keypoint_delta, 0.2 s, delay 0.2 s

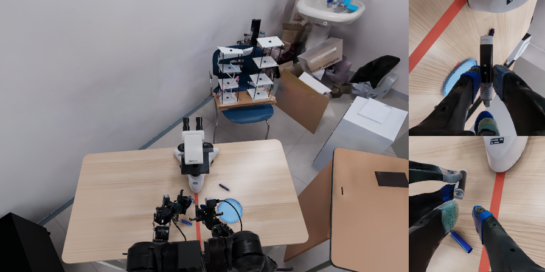R -51 1156 376, -47 53 71, 87 41 27, 18. L -94 1181 417, 55 62 57, 19 -75 63, 12. Camera 1285, -2 83 56, 100 2 0

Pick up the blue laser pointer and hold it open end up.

R539495529511552458505540460 L495499502502515483503497498
